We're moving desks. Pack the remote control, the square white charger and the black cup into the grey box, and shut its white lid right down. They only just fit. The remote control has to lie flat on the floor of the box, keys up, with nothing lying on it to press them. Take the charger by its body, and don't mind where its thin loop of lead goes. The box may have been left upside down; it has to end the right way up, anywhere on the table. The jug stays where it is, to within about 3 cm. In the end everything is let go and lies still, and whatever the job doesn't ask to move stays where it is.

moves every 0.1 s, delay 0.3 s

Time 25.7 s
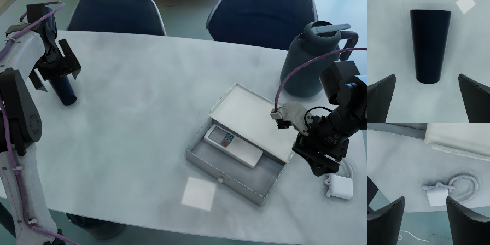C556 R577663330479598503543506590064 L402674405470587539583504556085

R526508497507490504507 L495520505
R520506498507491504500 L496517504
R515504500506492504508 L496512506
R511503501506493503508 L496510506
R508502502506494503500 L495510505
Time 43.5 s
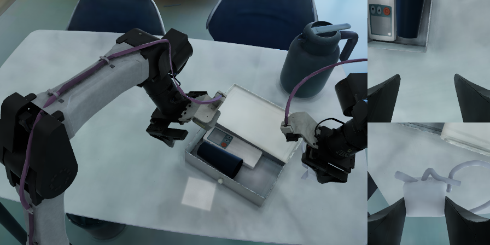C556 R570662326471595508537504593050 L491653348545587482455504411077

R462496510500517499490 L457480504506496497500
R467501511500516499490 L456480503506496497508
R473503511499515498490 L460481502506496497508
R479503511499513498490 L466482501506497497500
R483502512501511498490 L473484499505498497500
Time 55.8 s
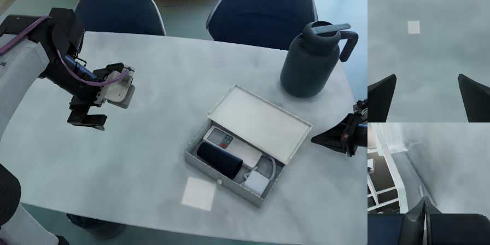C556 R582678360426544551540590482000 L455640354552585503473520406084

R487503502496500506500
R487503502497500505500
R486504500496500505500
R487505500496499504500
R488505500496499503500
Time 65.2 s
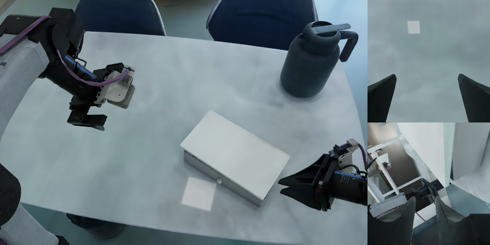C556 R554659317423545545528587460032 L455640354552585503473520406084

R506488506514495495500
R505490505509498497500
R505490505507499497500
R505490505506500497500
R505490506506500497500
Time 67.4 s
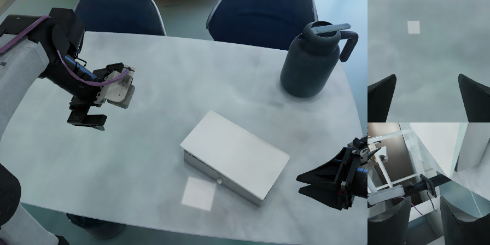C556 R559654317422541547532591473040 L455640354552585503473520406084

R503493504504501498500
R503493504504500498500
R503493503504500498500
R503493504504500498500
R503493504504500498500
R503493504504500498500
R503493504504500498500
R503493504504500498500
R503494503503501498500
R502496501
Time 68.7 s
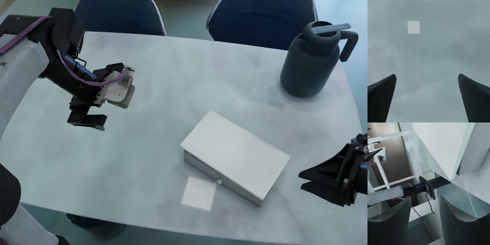C556 R560653318423541549533591477040 L455640354552585503473520406084

done
